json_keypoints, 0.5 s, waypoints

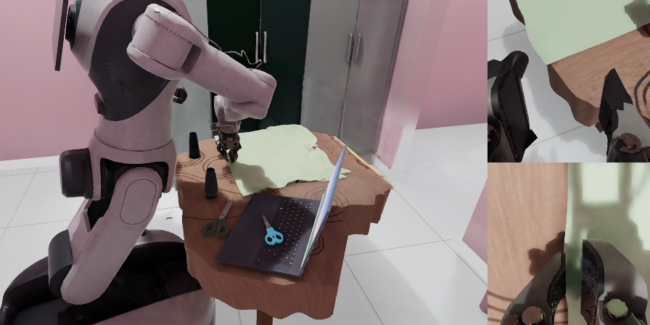R 292 116 28, 3 18 -98, 99 -15 1, 8. L 212 421 184, 77 -53 -36, -56 -83 1, 39. Camera -182 -1026 754, 37 78 -51, 90 -43 0
{"right": {"points": [288.1, 95.2, 146.4, 278.0, 118.4, 28.2, 306.0, 114.1, 28.4]}, "left": {"points": [120.2, 484.1, 228.0, 195.5, 396.3, 184.5, 228.9, 445.1, 184.0]}}

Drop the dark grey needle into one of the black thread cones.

{"right": {"points": [282.4, 95.8, 136.6, 276.3, 118.1, 18.4, 296.1, 115.1, 18.5]}, "left": {"points": [120.0, 484.0, 228.0, 195.1, 395.8, 184.4, 229.0, 445.4, 183.9]}}
